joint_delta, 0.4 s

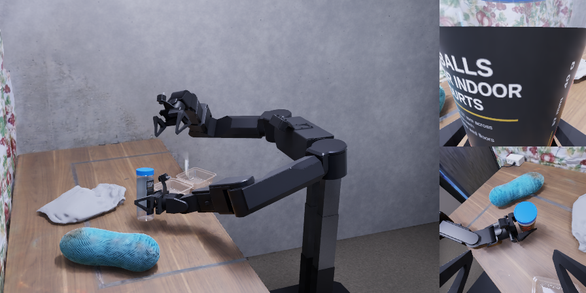R joints -80 44 45 -106 -93 -24 72, 600 -140 315, 51 65 -57, 63 -73 -26, 94. L joints 83 -16 -110 84 89 38 18, 728 -49 99, 83 -55 -3, -55 -81 -19, 60. Torso joints 100. Base. Camera 992 1547 888, -31 -89 -34, -94 33 0

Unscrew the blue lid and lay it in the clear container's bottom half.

R500473523516500510470501 L564479407534422537472459 B500500500
